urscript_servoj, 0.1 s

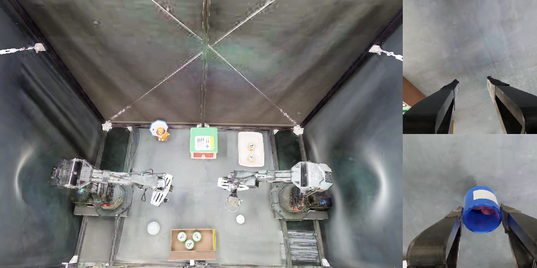R joints -9 3 33 0 53 -95, 57 -149 60, 0 1 -100, 8 100 1, 35. L joints 3 -10 40 -3 52 -155, -1 165 110, -6 -16 -99, 93 -37 1, 29. Camera -212 17 1258, 43 -1 -90, 1 -100 1
servoj([-0.1610, 0.0553, 0.5740, -0.0060, 0.9319, -1.6571]) # right
rq_move(133) # right
servoj([0.0527, -0.1776, 0.7017, -0.0560, 0.9062, -2.7065]) # left
rq_move(156) # left

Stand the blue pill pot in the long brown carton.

servoj([-0.0517, 0.0807, 0.4918, -0.0129, 0.9894, -1.2483]) # right
rq_move(170) # right
rq_move(150) # left
